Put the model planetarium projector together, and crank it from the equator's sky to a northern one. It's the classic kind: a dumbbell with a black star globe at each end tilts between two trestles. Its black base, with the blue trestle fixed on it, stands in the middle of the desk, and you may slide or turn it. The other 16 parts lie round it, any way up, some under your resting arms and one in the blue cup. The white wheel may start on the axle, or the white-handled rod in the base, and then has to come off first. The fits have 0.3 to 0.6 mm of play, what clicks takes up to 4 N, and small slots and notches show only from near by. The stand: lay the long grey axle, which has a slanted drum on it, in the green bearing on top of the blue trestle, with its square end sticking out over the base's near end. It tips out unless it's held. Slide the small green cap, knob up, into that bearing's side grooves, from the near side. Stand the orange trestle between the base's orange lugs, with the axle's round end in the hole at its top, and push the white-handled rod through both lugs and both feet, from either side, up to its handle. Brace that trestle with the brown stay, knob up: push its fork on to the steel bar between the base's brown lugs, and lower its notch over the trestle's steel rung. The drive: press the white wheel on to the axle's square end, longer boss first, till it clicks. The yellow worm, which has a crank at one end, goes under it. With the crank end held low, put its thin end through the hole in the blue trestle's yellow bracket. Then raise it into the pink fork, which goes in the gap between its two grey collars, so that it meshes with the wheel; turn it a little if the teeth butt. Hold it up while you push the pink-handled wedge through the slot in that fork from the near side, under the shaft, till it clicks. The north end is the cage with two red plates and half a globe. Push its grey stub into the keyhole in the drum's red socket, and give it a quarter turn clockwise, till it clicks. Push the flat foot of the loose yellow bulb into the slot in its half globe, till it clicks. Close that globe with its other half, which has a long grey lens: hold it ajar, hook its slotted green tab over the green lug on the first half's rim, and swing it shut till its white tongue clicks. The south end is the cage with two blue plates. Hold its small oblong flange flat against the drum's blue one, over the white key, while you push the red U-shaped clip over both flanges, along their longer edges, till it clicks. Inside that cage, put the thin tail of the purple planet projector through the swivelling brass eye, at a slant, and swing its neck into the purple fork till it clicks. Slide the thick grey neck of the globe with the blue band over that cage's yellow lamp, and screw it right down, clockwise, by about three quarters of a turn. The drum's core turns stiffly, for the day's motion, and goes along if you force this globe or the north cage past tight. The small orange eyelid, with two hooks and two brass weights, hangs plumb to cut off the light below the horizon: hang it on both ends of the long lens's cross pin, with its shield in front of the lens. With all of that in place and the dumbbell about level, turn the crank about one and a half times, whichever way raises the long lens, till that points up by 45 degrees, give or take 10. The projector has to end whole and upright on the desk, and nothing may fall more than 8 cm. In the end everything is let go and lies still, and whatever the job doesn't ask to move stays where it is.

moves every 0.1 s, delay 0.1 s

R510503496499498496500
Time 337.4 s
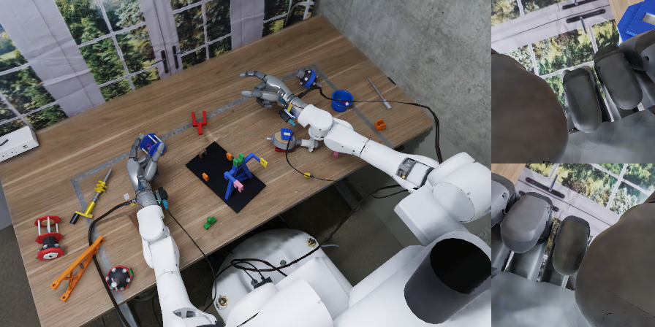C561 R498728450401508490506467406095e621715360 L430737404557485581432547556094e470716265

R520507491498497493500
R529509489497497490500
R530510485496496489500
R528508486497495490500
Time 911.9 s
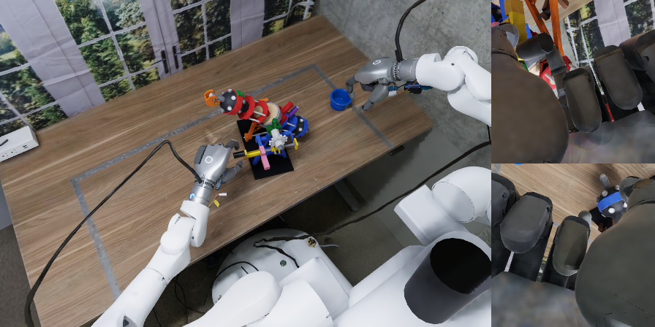C561 R581704416500600500536499407037e672677338 L494728386537575555477450584032e440676252

L488477484
L482480479
L478485476
L478490476
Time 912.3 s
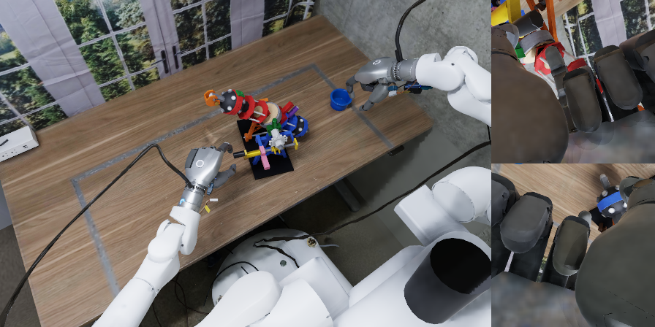C561 R581704416500600500536499407037e672677338 L488722379537575555477450584032e440669245

L477492476
L477493474
L474494470e522505463
L468492462e525499460
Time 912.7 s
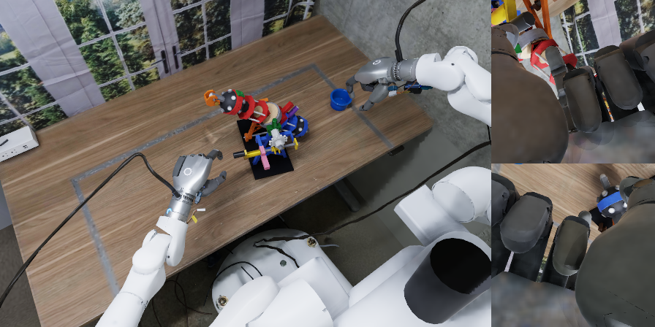C561 R581704416500600500536499407037e672677338 L482720372537575555477450583032e442665238

L462488456e526495457
L459486452e531505451
L457484452e534512450
L455484452e534516451
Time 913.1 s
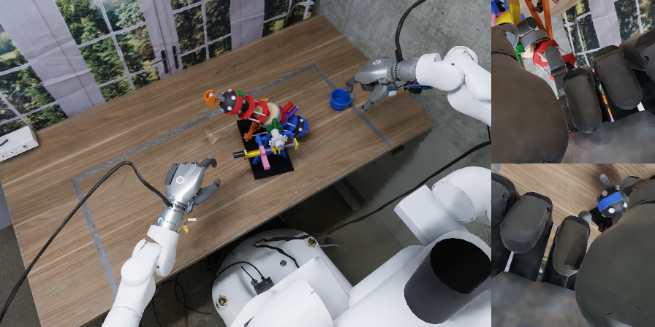C561 R581704416500600500536499407037e672677338 L479719366539574555479450584032e447668231

L453487456499497502500e532516457
L458491463499496502500e527514466
L470494479499496501500
L488495491
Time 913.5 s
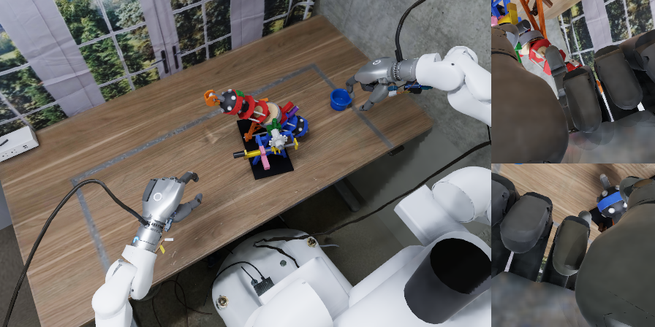C561 R581704416500600500536499407037e672677338 L467715353537575554478450584032e456674219

L493496494e507510495
L493497494e508512495
L492496495
L492495496
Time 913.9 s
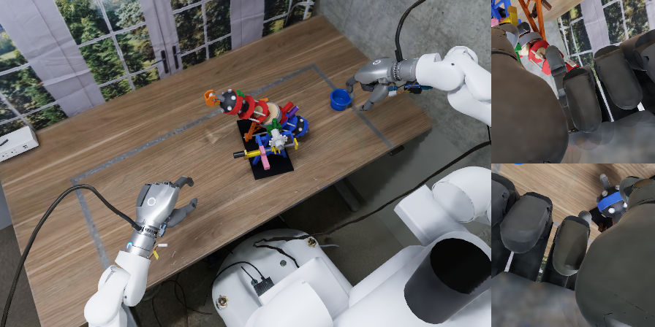C561 R581704416500600500536499407037e672677338 L464714350537575554478451584032e458676217

L494498496
L497499498
hold
hold
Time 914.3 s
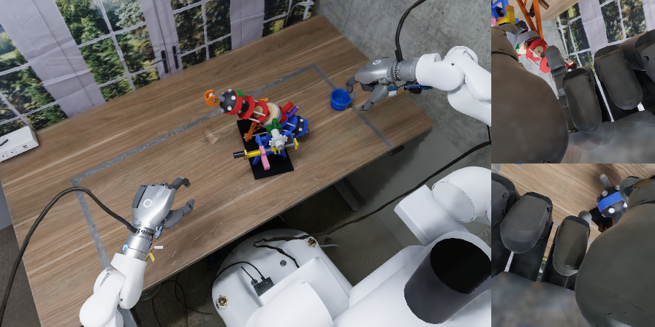C561 R581704416500600500536499407037e672677338 L462714349537575554478451584032e459676216

hold
hold
hold
hold
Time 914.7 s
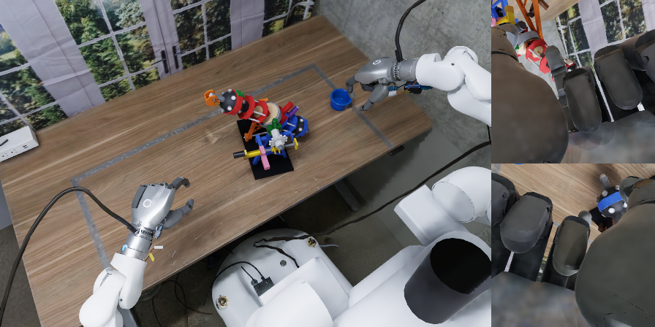C561 R581704416500600500536499407037e672677338 L462714349537576554478451584032e459676216

hold
hold
hold
hold
